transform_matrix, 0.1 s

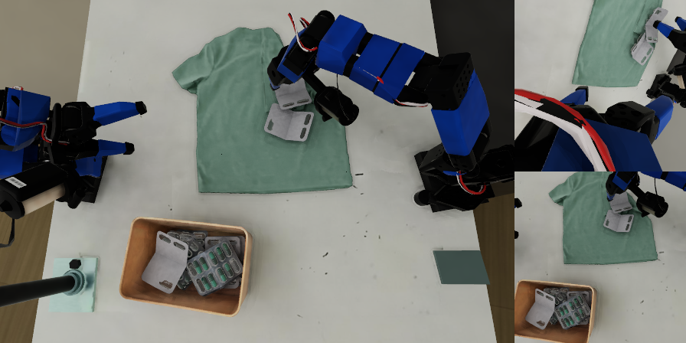R 163 -46 48, 15 27 -95, -53 84 15, 76. L 20 166 136, 9 -65 -75, 39 -67 63, 74. Camera -108 -38 498, 23 7 -97, 3 -100 -7
right matrix: -0.837 -0.527 0.150 0.163 -0.479 0.836 0.267 -0.046 -0.266 0.152 -0.952 0.048; gripper: 0.076
left matrix: 0.917 0.388 0.088 0.020 0.347 -0.671 -0.655 0.166 -0.195 0.631 -0.751 0.136; gripper: 0.074

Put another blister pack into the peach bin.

right matrix: -0.838 -0.526 0.146 0.167 -0.481 0.837 0.260 -0.041 -0.259 0.148 -0.954 0.030
left matrix: 0.917 0.388 0.089 0.020 0.347 -0.671 -0.656 0.167 -0.195 0.632 -0.750 0.136
